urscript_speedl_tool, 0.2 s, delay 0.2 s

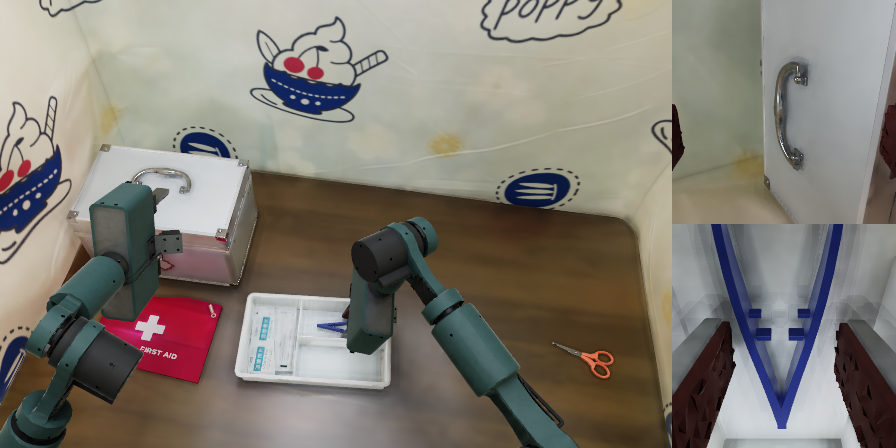R 20 902 439, -30 95 3, -9 0 -100, 29. L -242 683 497, 13 50 86, -6 87 -49, 60. Camera 924, 0 82 58, 100 0 0

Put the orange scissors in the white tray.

speedl(in_tool([-0.020, -0.002, -0.078, 0.00, 0.00, 0.00]), a=5) # right
rq_move(166) # right
speedl(in_tool([0.000, 0.000, 0.000, 0.00, 0.00, 0.00]), a=5) # left
rq_move(78) # left
